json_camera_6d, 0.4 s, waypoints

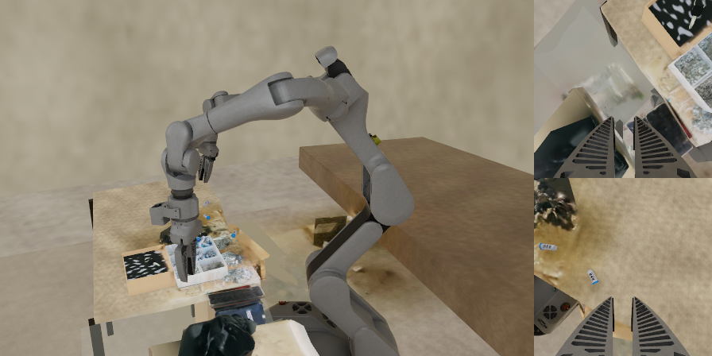R -295 3 2181, -16 95 26, -68 -30 67, 30. L -224 270 1326, 0 94 35, 31 -33 89, 32. Base. Camera 855, 0 -94 -34
{"right": {"position": [-0.295, 0.003, 2.181], "rotation": [-0.717, 0.064, -0.694, -0.677, -0.298, 0.673], "gripper": 0.030}, "left": {"position": [-0.224, 0.270, 1.326], "rotation": [-0.951, -0.108, 0.291, 0.311, -0.331, 0.891], "gripper": 0.032}, "base": [0.000, 0.000, 0.000]}

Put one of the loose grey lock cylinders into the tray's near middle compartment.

{"right": {"position": [-0.275, 0.079, 2.117], "rotation": [-0.373, 0.288, -0.882, -0.928, -0.117, 0.354], "gripper": 0.030}, "left": {"position": [-0.224, 0.270, 1.325], "rotation": [-0.950, -0.107, 0.293, 0.312, -0.329, 0.891], "gripper": 0.032}, "base": [0.000, 0.000, 0.000]}
